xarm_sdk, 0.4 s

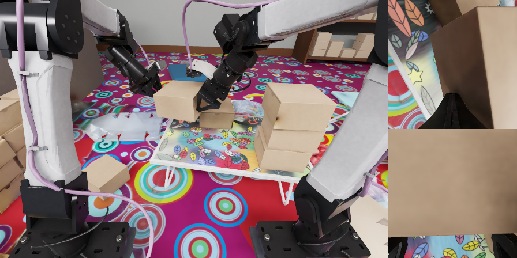R 335 -36 366, 35 44 -83, 91 -36 19, 72. L 389 97 351, 3 -67 -74, -48 -66 58, 0. Camera -183 11 623, 82 -3 -57, -2 -100 2
right.set_servo_cartesian([335.2, -35.6, 366.3, 166.8, -32.0, 75.3])
right.set_gripper_position(681)
left.set_servo_cartesian([389.2, 97.1, 351.0, 142.2, -19.7, -20.9])
left.set_gripper_position(0)

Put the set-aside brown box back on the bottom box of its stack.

right.set_servo_cartesian([400.0, -68.7, 399.9, 166.4, -38.9, 93.3])
right.set_gripper_position(689)
left.set_servo_cartesian([444.7, 34.9, 393.9, 140.0, -19.5, -10.2])
